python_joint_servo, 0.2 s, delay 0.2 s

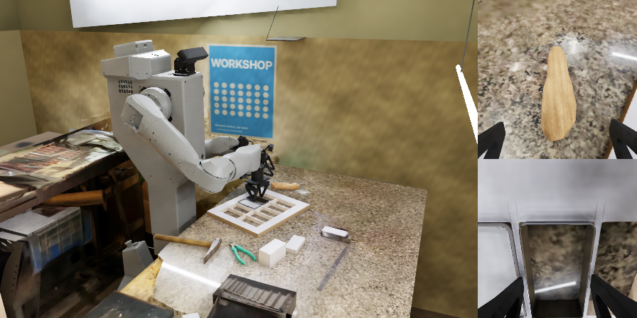R joints -66 -22 96 106 26 -18 83, 399 94 34, 2 -1 -100, 36 93 0, 57. L joints -29 16 3 -138 41 53 -39, 404 295 91, 74 16 -65, 21 -98 0, 90. Torso joints -151. Base. Head -6 50. Camera 985 -1588 873, -35 87 -34, 93 37 0
right.servo_j([-1.145, -0.382, 1.668, 1.845, 0.449, -0.308, 1.448])
right.gripper.move(0.057)
left.servo_j([-0.499, 0.286, 0.046, -2.404, 0.722, 0.933, -0.675])
left.gripper.move(0.090)
torso.move(-0.151)
base.move(0.000, 0.000, 0.000)
head.move(-0.106, 0.872)

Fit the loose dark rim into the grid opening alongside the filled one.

right.servo_j([-1.157, -0.389, 1.653, 1.867, 0.434, -0.308, 1.490])
left.gripper.move(0.089)
